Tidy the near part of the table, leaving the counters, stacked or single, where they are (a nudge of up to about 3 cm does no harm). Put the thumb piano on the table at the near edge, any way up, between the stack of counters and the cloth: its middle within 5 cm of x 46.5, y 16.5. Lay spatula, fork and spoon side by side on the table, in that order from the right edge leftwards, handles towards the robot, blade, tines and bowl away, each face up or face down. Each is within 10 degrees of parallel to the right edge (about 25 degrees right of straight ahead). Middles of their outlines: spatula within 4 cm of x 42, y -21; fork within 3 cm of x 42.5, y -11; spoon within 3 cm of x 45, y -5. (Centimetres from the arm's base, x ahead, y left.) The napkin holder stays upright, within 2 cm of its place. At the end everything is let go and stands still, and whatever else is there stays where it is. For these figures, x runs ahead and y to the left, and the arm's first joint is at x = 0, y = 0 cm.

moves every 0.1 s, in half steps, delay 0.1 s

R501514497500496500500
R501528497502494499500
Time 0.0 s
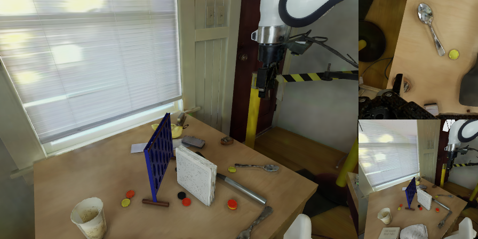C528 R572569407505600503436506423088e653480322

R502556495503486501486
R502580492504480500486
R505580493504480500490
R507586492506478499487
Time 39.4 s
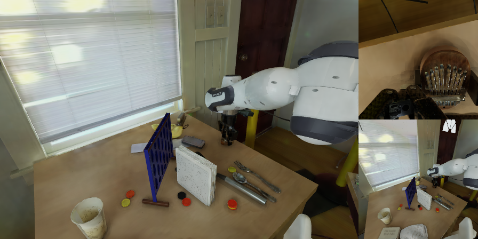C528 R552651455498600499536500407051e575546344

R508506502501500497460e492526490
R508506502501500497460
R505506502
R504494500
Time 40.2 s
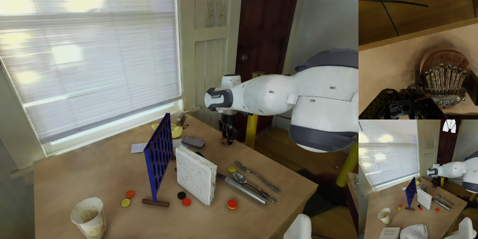C528 R553649455500600500537500407051e574548342

R485376460
R489394460
R495418462497506504490
R505448468495508503490
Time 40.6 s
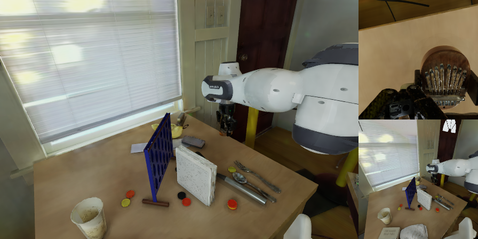C528 R549634453501600502539502408051e573545337

R513468474495508503490
R516480480494508501490
R514484481494508501490
R512482480494508501490
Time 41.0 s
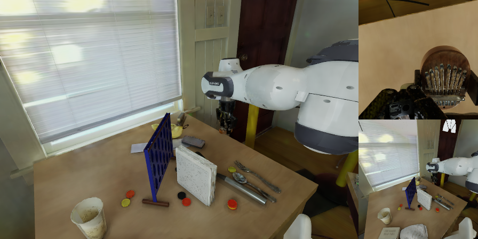C528 R549632452501600502539502408051e573543335

R510482481495508503490
R504482482496506505490
R497484486496504505490
R491488489496504505490
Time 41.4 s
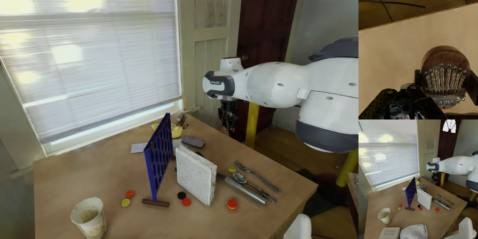C528 R551631450502600501537500407051e573542335

R491492496
R496498500
R500502504
R502504508
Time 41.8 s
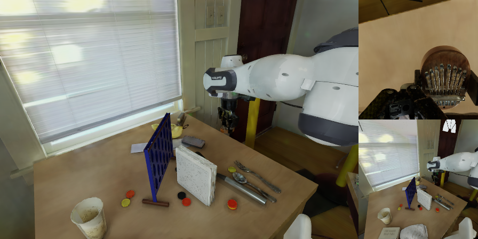C528 R550629448499600498535499406051e574538334

R502506508
R502504508
R500502509
R500502509
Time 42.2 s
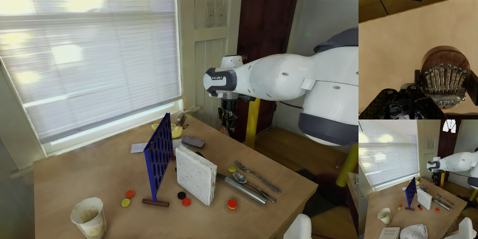C528 R550629448499600498535498406051e574538334

R500502509
R499502507
R499502507
R498502505
R498502505
R498502505
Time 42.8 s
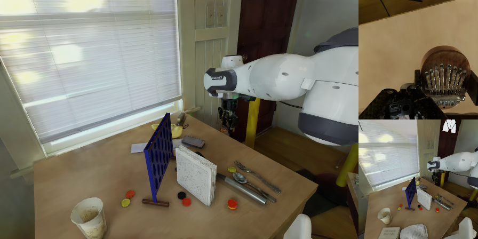C528 R550629449499600499535499406051e574538335

R500502504
R502502504
hold
hold
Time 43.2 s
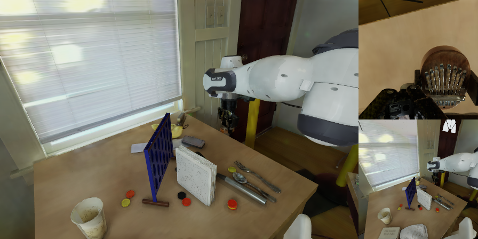C528 R550630449500600499536499407051e574539335

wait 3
R503498485501498502490
R508500468
R517502440
R525504413501496502490
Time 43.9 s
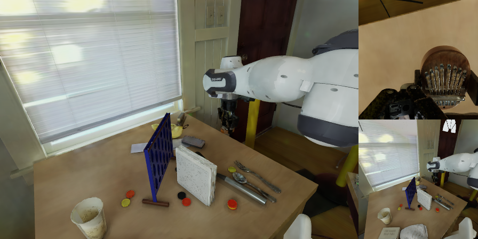C528 R550630449500600499536499407051e574539333

R529504399501494502490
R531504387500492504490
R532502384499492507490
R535502382499492510490
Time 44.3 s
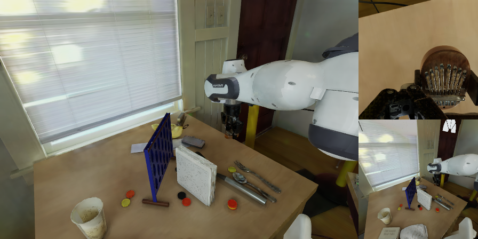C528 R553631438504600500537499407051e573538323

R530500401499494510490
R530502401497494511490
R531502398497494511490
R533504390497492511490
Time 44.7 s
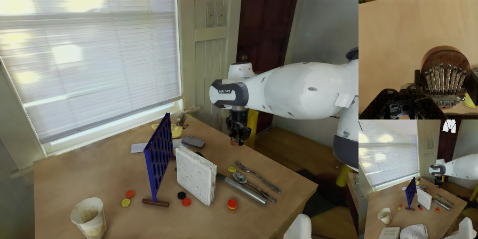C528 R557632425505600501539499408051e574536310

R527502405497492511490
R527504400497492511490
R527504391497492511490
R500500500500500500490
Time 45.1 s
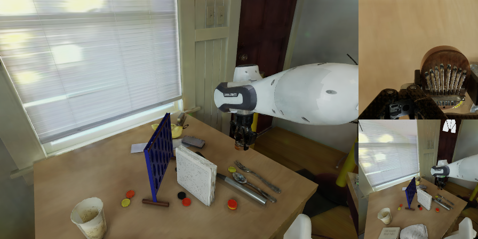C528 R560633418505600501540499408051e575534304

R500500500
R494498510
R495498507
R498500505e498500505
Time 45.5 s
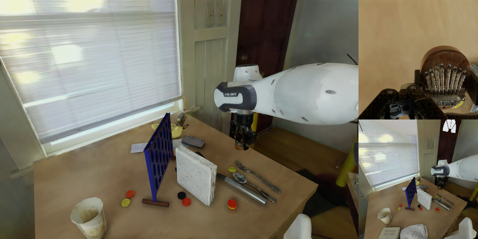C528 R559632419504600501540499408051e575534304

R504502503
R506502499
R505504497
R507504496
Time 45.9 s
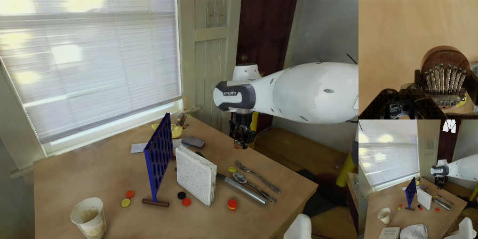C528 R559632420504600501540500408051e575534305

R507504496
R507504496e509472509
R505504497e518446520
R502504495e529422532
R492500490496500505490e539400542
R488492486494500510490e549386551
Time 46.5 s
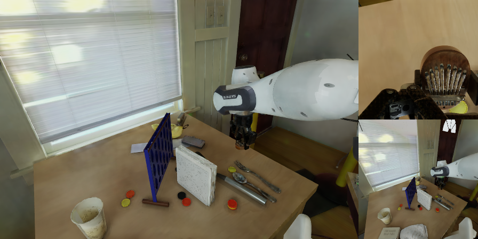C528 R561634421509600504540500408051e577529308

R488488486494502510490e556384556
R491488489494502510490e560390558
R496492489497500506490e561402560
R500498491e558418559
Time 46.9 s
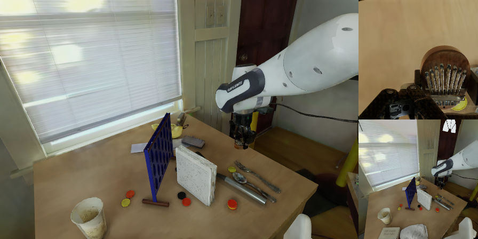C528 R559632421505600502540499408051e583517314

R502504495e554432557
R504508495e552446556
R507510501e549454560
R507510505e550458561
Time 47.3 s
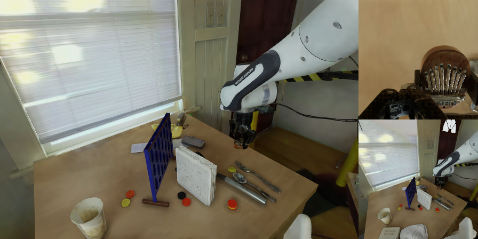C528 R559631419503600501540499409051e593504324

R508506507e555462566
R506502506e551466559
R505500504
hold
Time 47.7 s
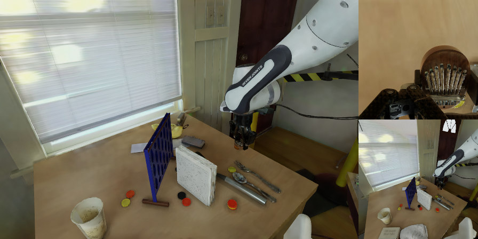C528 R559632420504600501540499408051e599499331

hold
R502506499
R502508499
R501508502
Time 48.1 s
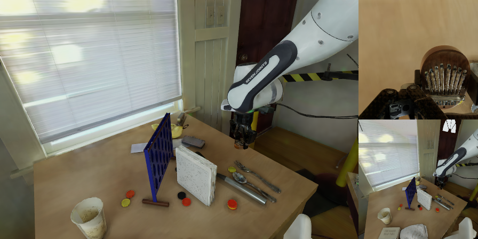C528 R559632419504600501540499408051e602498333

R503504505
R504502507
R504502507
R501502506
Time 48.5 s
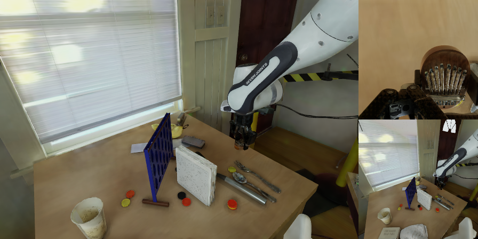C528 R559632419504600501540499408051e602498333

R500502504
R499502503
R499502503
R499502503
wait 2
R497500504
R497500504
R496498502
R496498502
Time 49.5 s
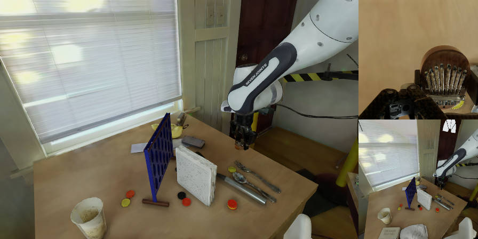C528 R560632420505600501540499408051e601498334

hold
hold
hold
hold
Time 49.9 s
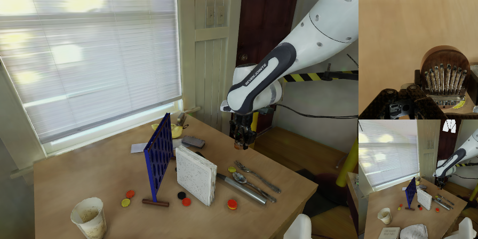C528 R559632420504600502540500408051e601498333

hold
R500486496
R499472494
R497434490496500502490
R495400482496498505490
R492364473494500506490e593436474
R490342462491500509490e621424479
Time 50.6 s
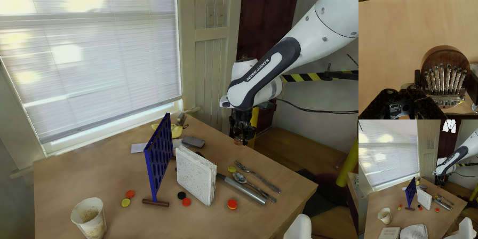C528 R559623421506600504542501409051e606495331

R491342455490500510490
R494352453489498513490
R499386457488500511490
R503418460487500509490
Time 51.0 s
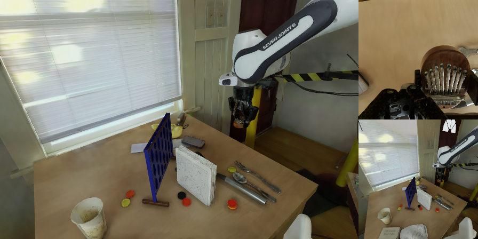C528 R556602419504600505543503410051e617488328

R504454466489502509490
R505478472491502505490
R505492477492502502490
R506502478494500501490
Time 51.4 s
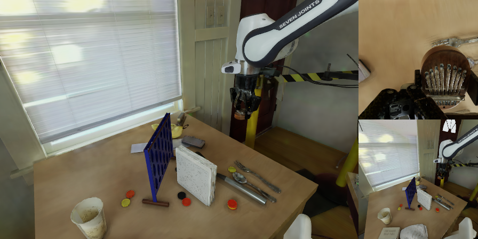C528 R556594417500600502543502410051e628484331

R505504481
R506504483
R506502483
R505502488
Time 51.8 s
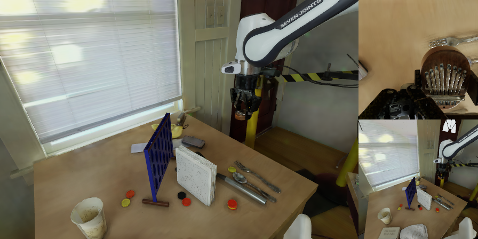C528 R557594416501600501543501410051e629484331

R502500492
R503500496
hold
hold
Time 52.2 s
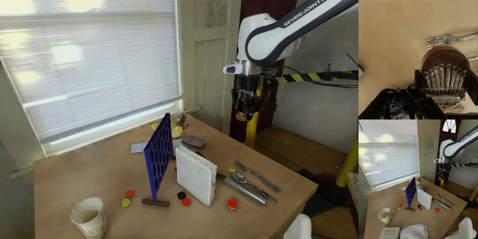C528 R557594415499600499543500410051e631483332

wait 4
R500500504
R500500504
R500500504
R499500503e491502496
R496500500e493502495
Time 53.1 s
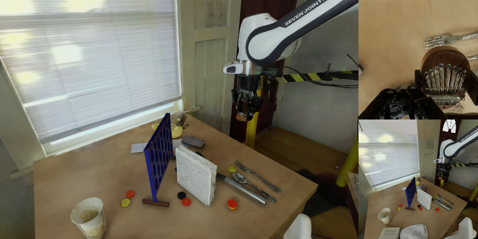C528 R557594414499600499543500410051e631483332

R493500495e492502493
R487500489e491500491
R483500482e491500489
R478500476504500498490e492500486
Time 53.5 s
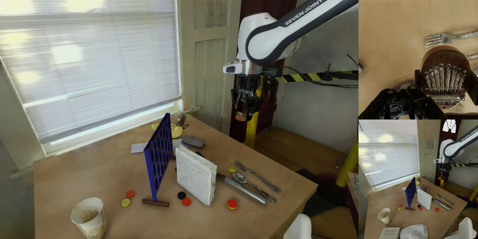C528 R556594413499600500543500410051e631483331

R475500471e494500485
R473500464e493500483
R472500461504498498490e495498482
R470498457e497498481
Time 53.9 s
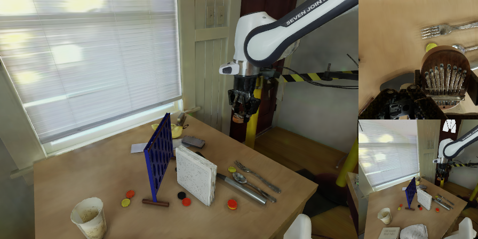C528 R551593408499600500544501410051e631483330

R469498453504496498490e498498480
R467498449e500498479
R467498445504496500490e502498478
R467500440e505498479
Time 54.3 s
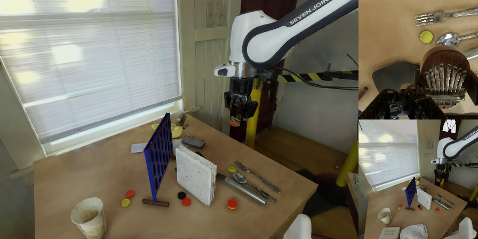C528 R545592400500600501546501411051e631482327

R465500437e505496481
R465500433503496501490e505498481
R464500431e506496483
R467502429504496503490e509496484
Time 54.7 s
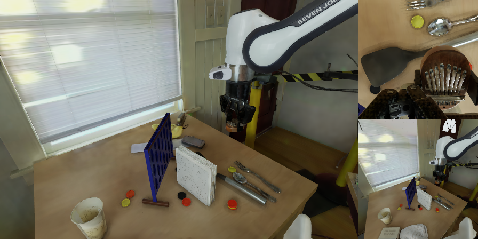C528 R540591391500600502547502412051e632482325

R468504426e510496485
R469504423502496504490e511496487
R469506423e510498490
R471508422501496502490e510498492
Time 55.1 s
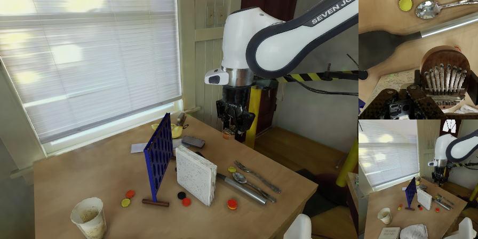C528 R535591377499600502549502413051e634481323

R474510423e509498495
R475512422499496503490e510498497
R480512422e508498498
R481514424499496503490e509498500
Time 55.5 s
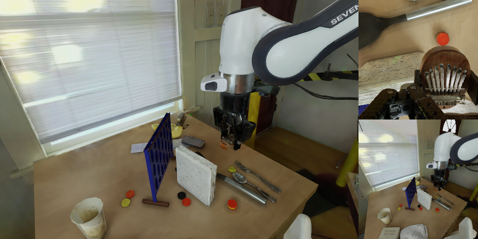C528 R531591366499600502550502414051e635481322

R484514426e507498501
R487516427499496503490e504498500
R491516430e504500500
R493516433498496501490e504500500
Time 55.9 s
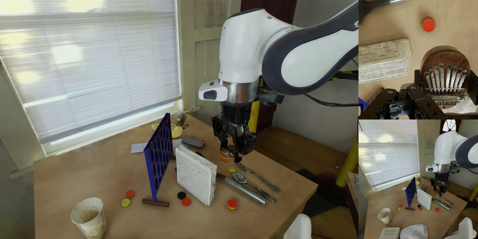C528 R529593352499600501552501415051e636481321

R495516437e503500501
R495516441e501500502
R497516445500498500490e501500502
R500516450e501500502
